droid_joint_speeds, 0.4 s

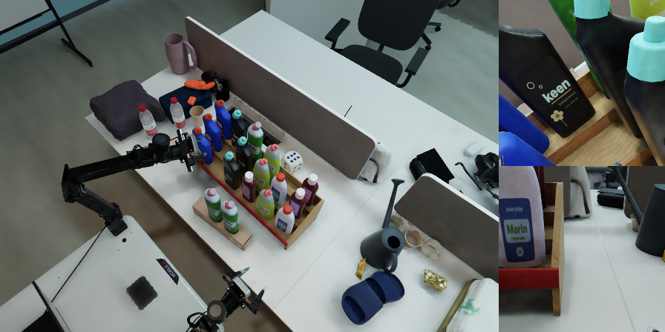R joints 1 3 0 3 2 -1, 249 -309 175, 100 -3 -3, -3 -100 2, 88. L joints -18 76 69 -9 -1 29, 432 177 322, 91 -27 -31, -39 -80 -44, 57. Camera 46 -476 1364, 37 37 -85, 71 -70 1

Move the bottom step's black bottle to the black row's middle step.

[0.00, 0.00, 0.00, 0.00, 0.00, 0.00, 0.00, -0.25, 0.12, 0.13, -0.02, -0.15, -0.11, 0.35]
